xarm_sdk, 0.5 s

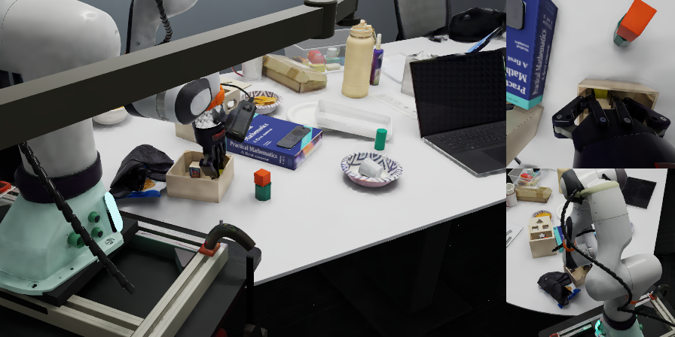R 436 -47 24, 17 -5 -98, -97 -16 -16, 32. Camera -514 -541 666, 80 33 -50, 39 -92 0
arm.set_servo_cartesian([436.5, -47.5, 23.8, -170.6, -4.2, -81.5])
arm.set_gripper_position(313)

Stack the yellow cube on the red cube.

arm.set_servo_cartesian([434.2, -48.2, 24.0, -170.5, -4.2, -81.5])
arm.set_gripper_position(0)
